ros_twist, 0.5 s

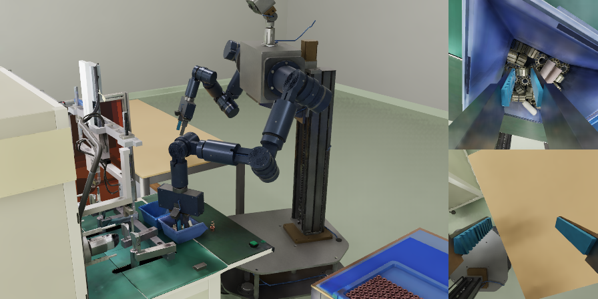R 380 -422 121, 31 2 -95, 0 -100 -2, 92. L 525 425 29, -3 -3 -100, 73 -68 0, 22. Base. Camera 791 2012 917, -24 -91 -34, -97 25 0

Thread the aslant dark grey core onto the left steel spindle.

right_twist: {linear: {x: 0.000, y: 0.000, z: -0.001}, angular: {x: 0.00, y: 0.00, z: 0.00}}
right_gripper: {position: 0.092}
left_twist: {linear: {x: -0.002, y: -0.002, z: -0.006}, angular: {x: 0.00, y: 0.00, z: 0.00}}
left_gripper: {position: 0.017}
cmd_vel: {linear: {x: 0.000, y: 0.000}, angular: {z: 0.000}}
